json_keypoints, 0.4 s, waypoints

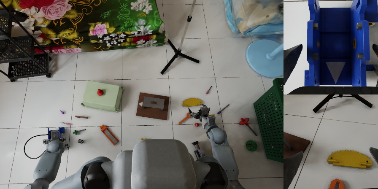R 415 -332 215, 78 21 -59, 27 -96 1, 101. L 199 689 95, 27 44 -86, 16 -90 -41, 101. Camera 59 51 1515, 32 0 -95, 0 -100 0
{"right": {"points": [321.3, -357.6, 286.0, 398.4, -273.6, 214.9, 431.3, -390.4, 216.1]}, "left": {"points": [166.2, 636.3, 197.9, 208.6, 634.5, 70.3, 189.2, 743.5, 120.1]}}

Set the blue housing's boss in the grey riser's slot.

{"left": {"points": [168.5, 640.6, 187.5, 212.4, 639.7, 60.3, 191.7, 748.3, 110.4]}}
